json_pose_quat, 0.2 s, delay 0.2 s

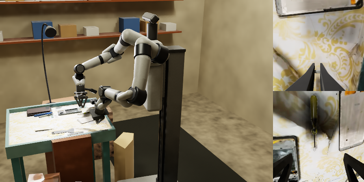R 436 -261 65, 3 28 -96, -20 94 27, 77. L 355 -40 38, 11 -39 -91, -97 -25 0, 8. Base. Camera 508 1544 812, -23 -91 -34, -97 24 0
{"right": {"position": [0.436, -0.261, 0.065], "rotation": [0.030, -0.099, 0.985, 0.140], "gripper": 0.077}, "left": {"position": [0.355, -0.040, 0.038], "rotation": [0.126, 0.775, -0.597, 0.165], "gripper": 0.008}, "base": [0.000, 0.000, 0.000]}

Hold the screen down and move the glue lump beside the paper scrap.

{"right": {"position": [0.475, -0.285, 0.065], "rotation": [0.055, -0.083, 0.992, 0.082], "gripper": 0.078}, "left": {"position": [0.343, -0.011, 0.038], "rotation": [0.123, 0.771, -0.602, 0.166], "gripper": 0.002}, "base": [0.000, 0.000, 0.001]}
